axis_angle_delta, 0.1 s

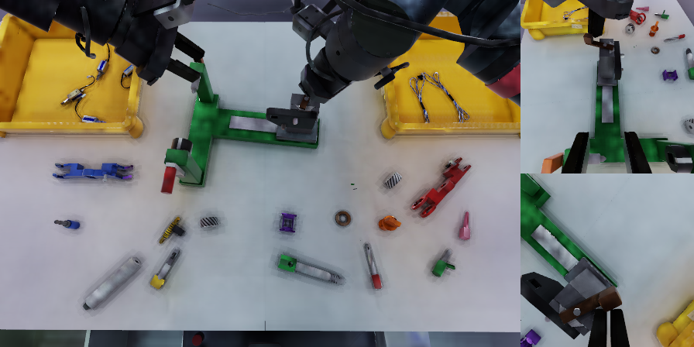R 447 -106 152, 20 16 -97, 63 -78 0, 0. L 446 111 209, -8 -72 -69, -99 11 0, 29. Camera 143 3 602, 29 0 -96, 1 -100 0

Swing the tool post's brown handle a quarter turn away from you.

right position: 0.0 0.2 0.1; rotation: 0.13 -0.85 0.51 0.2
left position: 0.0 0.0 0.0; gripper: 2.9
